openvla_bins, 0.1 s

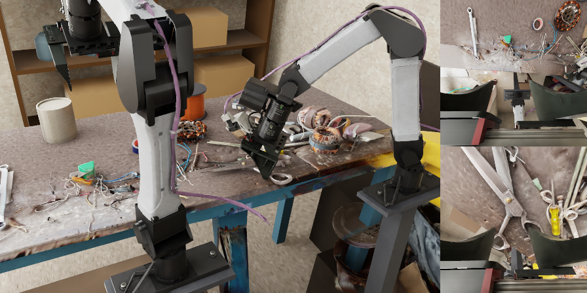R 127 54 1062, -30 78 55, 33 -46 83, 80. L -257 -136 798, -22 56 80, 89 -23 40, 87. Camera 570, 0 -88 -48

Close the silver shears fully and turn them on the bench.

127 130 125 128 136 133 172 128 128 128 128 128 128 255
